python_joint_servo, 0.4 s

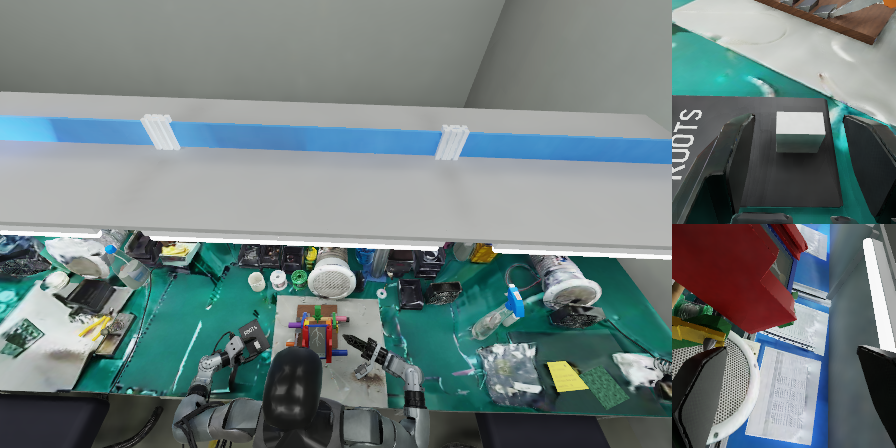R joints -10 -47 -15 -9 -65 -63 -17, 240 -102 188, 42 91 -1, -27 13 95, 71. L joints 0 64 -14 21 -47 -23 -55, 232 226 28, 55 -72 -42, -79 -61 1, 51. Camera -48 -66 1090, 64 3 -76, 7 -100 2
right.servo_j([-0.171, -0.813, -0.253, -0.166, -1.142, -1.104, -0.299])
right.gripper.move(0.071)
left.servo_j([-0.001, 1.113, -0.250, 0.362, -0.822, -0.406, -0.958])
left.gripper.move(0.051)

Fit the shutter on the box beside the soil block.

right.gripper.move(0.072)
left.servo_j([0.004, 1.120, -0.238, 0.357, -0.836, -0.403, -0.950])
left.gripper.move(0.052)
